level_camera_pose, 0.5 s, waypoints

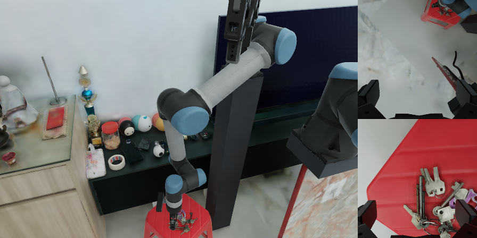R -24 1118 673, -1 100 -1, 7 1 100, 85. L 109 155 424, 0 100 -1, 42 1 91, 85. Camera 1212, 0 59 81, 100 0 0
R494780418499600499507501600085 L527539356500600499542501591085

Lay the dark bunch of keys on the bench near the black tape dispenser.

R497781419499600500507500600085
